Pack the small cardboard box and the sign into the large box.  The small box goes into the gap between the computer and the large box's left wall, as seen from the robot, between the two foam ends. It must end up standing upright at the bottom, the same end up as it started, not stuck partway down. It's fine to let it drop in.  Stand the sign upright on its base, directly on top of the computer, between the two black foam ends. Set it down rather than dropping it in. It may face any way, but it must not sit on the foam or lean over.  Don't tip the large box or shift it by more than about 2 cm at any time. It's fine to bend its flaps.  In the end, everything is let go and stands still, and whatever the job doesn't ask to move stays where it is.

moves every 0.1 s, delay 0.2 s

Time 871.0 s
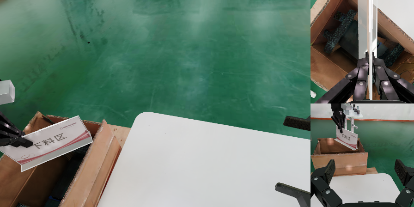C550 R532566281412514545545493589098e613563186 L403600308521597510544499410003e388503249

L478504492499495500498
L485514493500496500498
L485525494500495500498
L480533491500494500498
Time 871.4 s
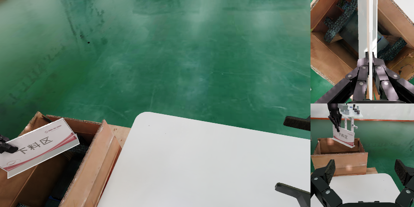C550 R532566281412514545545493589098e613563186 L393603305521597511551499414003e384506246

L488534494500496499498
L496536495500497499498
L499538496500497500498
L499527496
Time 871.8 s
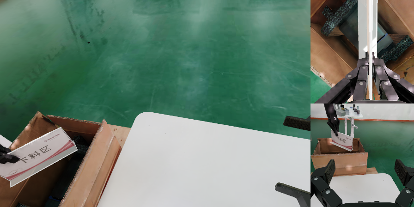C550 R532566281412514545545493589098e613563186 L388616303520597513556499417003e380513241

L499527497500498500498
L500532497500498499498
L499539494499497499498
L501526496
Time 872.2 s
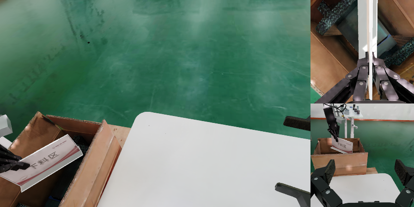C550 R532566281412514545545493589098e613563186 L387628303520597514559500419003e377518239

L502525497
L502532498501499499498e498512499
L502538495500498499498e498513499
L502537497
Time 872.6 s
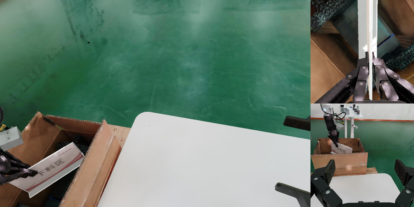C550 R532566281412514545545493589098e613563186 L387640302520597514560500420003e377522239

L502535499
L500531500501499499498
L501525500
L501520500
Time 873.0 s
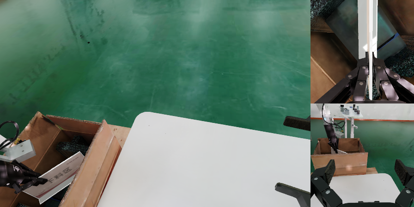C550 R532566281412514545545493589098e613563186 L387654301521597515561499421003e378526241

L502516501
L502513501
L502511500
L502508501
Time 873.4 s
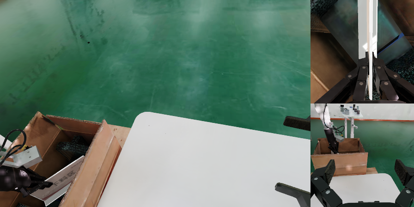C550 R532566281412514545545493589098e613563186 L387661300521597515561499421003e379528244

L501507500
L501507501
L501507500501499499498
L501507501
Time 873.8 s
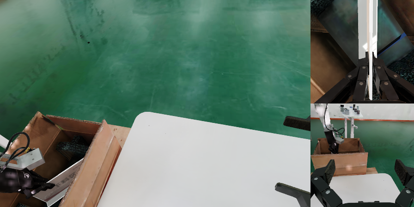C550 R532566281412514545545493589098e613563186 L387664300521597515561499421003e380530246

L501504500
hold
L502500501
L502500501
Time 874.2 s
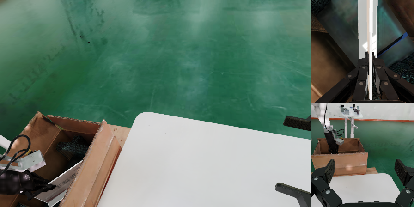C550 R532566281412514545545493589098e613563186 L386666300521596516562500421003e380531246

L502500501
L502500500
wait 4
L500501500
L500503500
L500502500500500500540
L500501501500500500540
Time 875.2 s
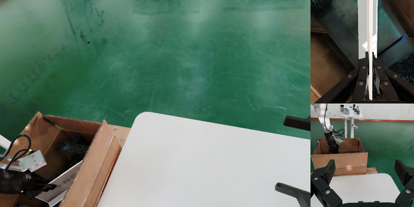C550 R532566281412514545545493589098e613563186 L387667300521596516562499421003e380531246

L500500501500500500532
L501500501500500500512
hold
hold
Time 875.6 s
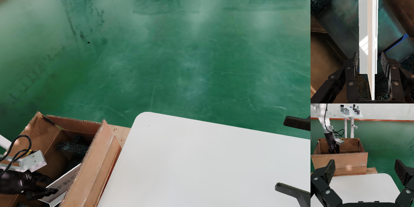C550 R532566281412514545545493589098e613563186 L387667301521596516562500422042e380531246

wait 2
L500479500
L499457500
L495445502500498500500
L493444500499495500500
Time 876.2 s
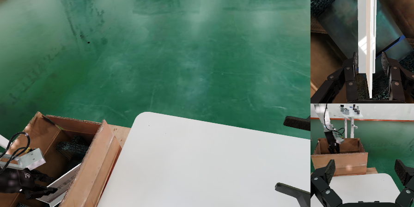C550 R532566281412514545545493589098e613563186 L388658301522596516562499422042e379528243

L492444501498494499500
L492443501498493498500
L492441504498491498500
L493441504498492498500
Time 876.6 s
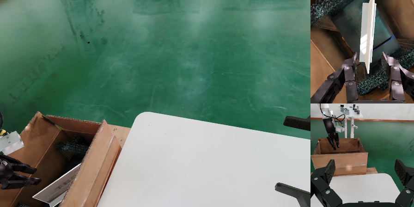C550 R532566281412514545545493589098e613563186 L385635301522596516570496428042e376523237

L495465502498496499500
L499489501
L501500498e499505499
Le498506497
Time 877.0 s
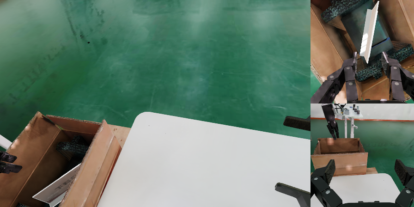C550 R532566281412514545545493589098e613563186 L383621303522596515574493433042e378519240

L498502497
L498502497
L499501498
L500501498
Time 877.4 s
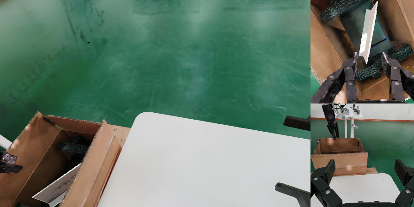C550 R532566281412514545545493589098e613563186 L383620303522596515574493433042e378519240

L500501498
hold
hold
hold
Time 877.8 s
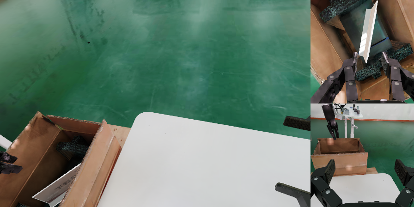C550 R532566281412514545545493589098e613563186 L383621302522596515574493433042e378520240

hold
hold
hold
hold
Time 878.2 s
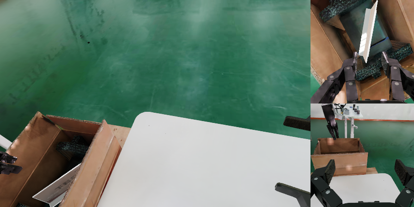C550 R532566281412514545545493589098e613563186 L383621302522596515574493433042e378520240

hold
hold
hold
hold
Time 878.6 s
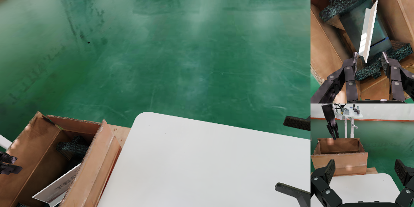C550 R532566281412514545545493589098e613563186 L383621302522596515574493433042e378520240

hold
hold
hold
hold
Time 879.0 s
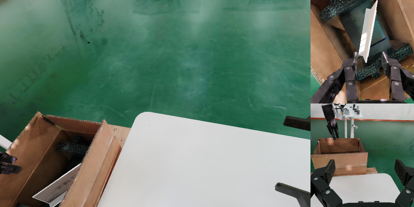C550 R532566281412514545545493589098e613563186 L383621302522596515574493433042e378520240

done
